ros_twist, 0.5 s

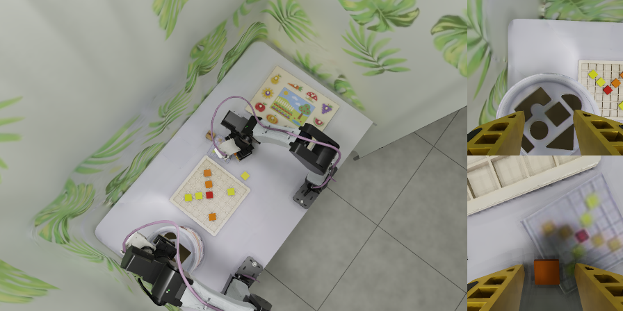R 318 -141 27, 12 33 -94, 95 -31 1, 47. L 286 279 293, 43 3 -90, 6 -100 0, 48. Camera 155 66 1352, 11 -14 -98, -78 -62 0

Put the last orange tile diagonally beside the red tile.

right_twist: {linear: {x: -0.003, y: -0.003, z: -0.013}, angular: {x: -0.03, y: 0.02, z: -0.01}}
right_gripper: {position: 0.048}
left_twist: {linear: {x: 0.000, y: 0.000, z: 0.000}, angular: {x: 0.00, y: 0.00, z: 0.00}}
left_gripper: {position: 0.048}
